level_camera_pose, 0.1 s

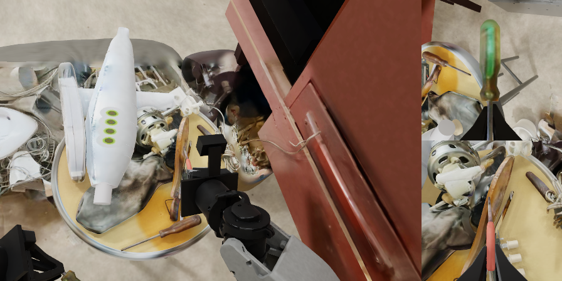R 64 530 238, -27 66 70, 96 11 27, 8. L -139 517 58, 59 80 11, -67 57 -48, 5. Camera 600, 16 85 51, 98 -19 0
R516632309473566570596511527008 L465629265559580511433557452005

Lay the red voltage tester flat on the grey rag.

R508632306473567569595508529005 L466630264560580511434556451000
